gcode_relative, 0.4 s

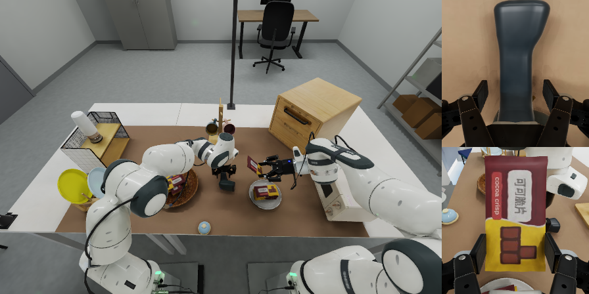R 415 -169 207, 12 91 -40, 99 -13 0, 66. L 494 13 14, -4 4 -100, 7 -100 -4, 72. Camera -81 17 964, 65 1 -76, 1 -100 -1

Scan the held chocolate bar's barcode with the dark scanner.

T1 G91 G1 X1.1 Y0.5 Z1.1 A0.0 B0.0 C0.0 S26.0
T2 G91 G1 X-0.3 Y0.6 Z0.6 A-0.3 B-0.2 C0.1 S2.1
